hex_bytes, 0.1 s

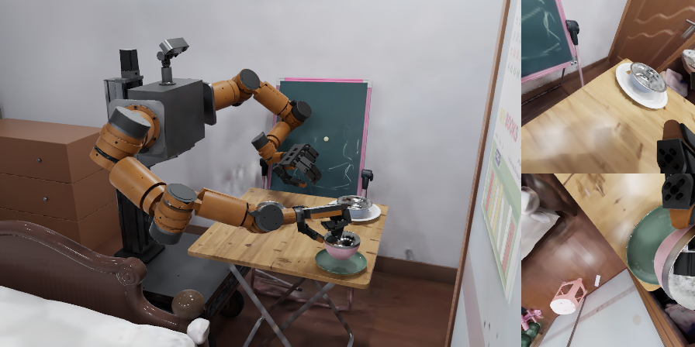R 240 777 1431, 15 98 -12, -97 17 18, 2, tips -99 -83 139, -84 -94 131, -53 -98 122, -37 -91 43, -19 -109 35. L 216 726 1879, 55 81 -19, 71 -58 -41, 42, tips -96 77 146, -99 120 153, -74 136 149, -37 90 44, -18 109 36. Camera 862, 0 34 94, 100 0 0

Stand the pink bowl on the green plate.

7F380A8577FC7F6808FD7800800800800800800800800800800800800800800800800800800800800800BAB800800800800800800800800800800800800800800800
